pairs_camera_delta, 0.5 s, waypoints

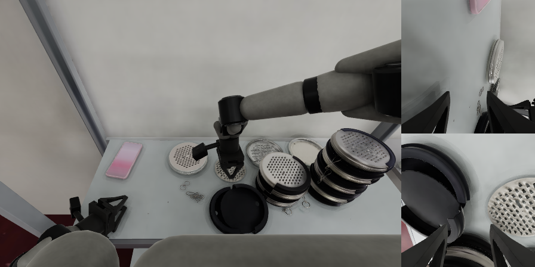R 93 118 627, 10 84 53, -8 -52 85, 44. L -236 214 603, 43 -26 86, 21 -90 -38, 39. Base. Camera 618, 2 -71 -71

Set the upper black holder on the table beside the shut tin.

R: position x=+25 y=+8 z=-15 rotation rx=-1.6 ry=+1.9 rz=-1.4 grip=-1 | L: position x=+0 y=+0 z=+0 rotation rx=-0.1 ry=+0.0 rz=+0.1 grip=+1 | base forward=+0 left=+0 turn_left=+0.0
